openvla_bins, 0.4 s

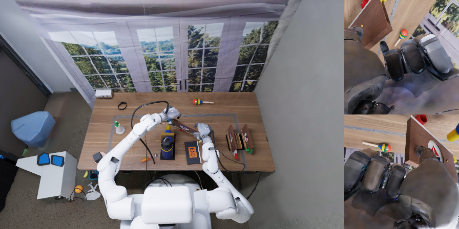R 151 108 1367, -35 18 92, -43 84 -33, 9, tips -39 -159 223, -38 -176 223, -17 -149 123, 4 -150 118, 19 -160 112. L 27 45 1366, 5 37 93, 45 -84 31, 37, tips -71 136 224, -70 183 225, -35 144 125, -13 145 122, 3 153 113. Camera 1442, -2 -53 -85

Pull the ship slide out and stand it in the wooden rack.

128 128 128 128 128 128 0 128 128 128 128 128 128 128 128 128 128 128 128 128 128 128 127 121 109 129 128 128 108 128 128 128 128 128 128 128 128 128 128 128 128 128 128 128
